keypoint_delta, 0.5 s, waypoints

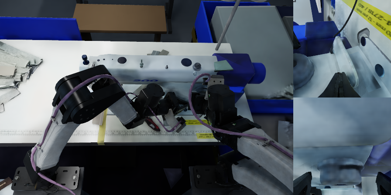R 227 638 406, -2 54 84, 100 4 0, 75. L 176 697 396, 91 30 29, -28 95 -10, 0. Camera 758, 3 85 52, 100 -4 0

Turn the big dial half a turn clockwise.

R471500503567534500556441498 L499504499498504498498504499
